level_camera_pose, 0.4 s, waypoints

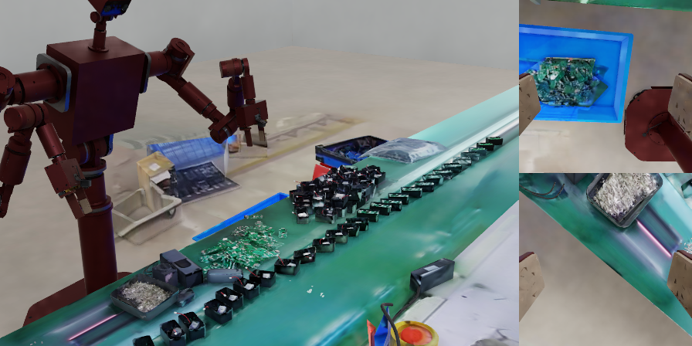R -474 627 1424, 40 89 -24, 2 -27 -96, 74. L -14 636 2109, 14 99 -8, -57 1 -82, 74. Base. Head 0 40. Camera 854, 0 34 94, 100 0 0
R382657606540589476502473404074 L497659777514599492443501418074 B500500500 E500500

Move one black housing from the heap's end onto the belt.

B520503480
